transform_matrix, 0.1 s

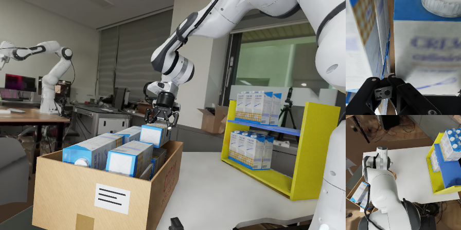R 541 221 226, -37 21 -91, -45 -89 -2, 68. Camera -176 382 359, 96 -29 -7, -28 -95 12
matrix: 0.811 -0.453 -0.370 0.541 -0.403 -0.892 0.207 0.221 -0.423 -0.019 -0.906 0.226; gripper: 0.068

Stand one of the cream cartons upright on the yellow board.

matrix: 0.812 -0.498 -0.304 0.552 -0.468 -0.867 0.172 0.197 -0.350 0.003 -0.937 0.302; gripper: 0.030
